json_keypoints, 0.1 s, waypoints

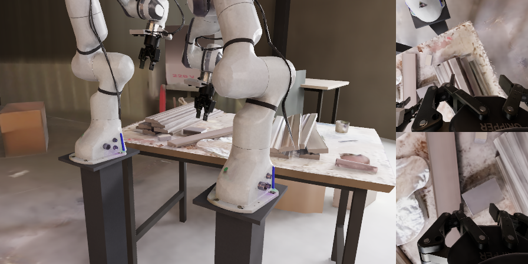R 432 128 87, -19 8 -98, 40 92 0, 55. L 360 409 306, -27 9 -96, 31 95 0, 88. Camera -807 -624 425, 82 51 -27, 53 -85 1
{"right": {"points": [454.6, 117.7, 204.3, 416.7, 93.5, 86.9, 446.7, 162.4, 87.0]}, "left": {"points": [393.2, 397.6, 421.2, 377.0, 460.3, 306.6, 343.5, 357.2, 306.2]}}

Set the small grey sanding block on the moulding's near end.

{"right": {"points": [408.8, 136.7, 214.2, 370.5, 110.6, 97.1, 399.6, 181.2, 96.8]}, "left": {"points": [397.5, 397.9, 418.1, 379.6, 461.0, 303.9, 346.3, 357.8, 303.5]}}
